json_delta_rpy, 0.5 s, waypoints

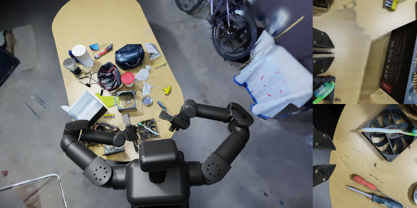R 285 -114 130, 6 13 -99, 88 -48 -1, 29. L 304 193 16, 34 11 -93, 32 -95 0, 18. Camera 71 -3 1251, 32 0 -95, -3 -100 -1

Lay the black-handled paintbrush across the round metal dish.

{"right": {"position": {"x": 0.2, "y": -0.1, "z": 0.1}, "rotation": {"roll": 0.0, "pitch": -0.1, "yaw": -0.1}}, "left": {"position": {"x": 0.4, "y": -0.8, "z": 0.1}, "rotation": {"roll": -0.2, "pitch": -0.1, "yaw": 0.2}, "grip": 0.00}}
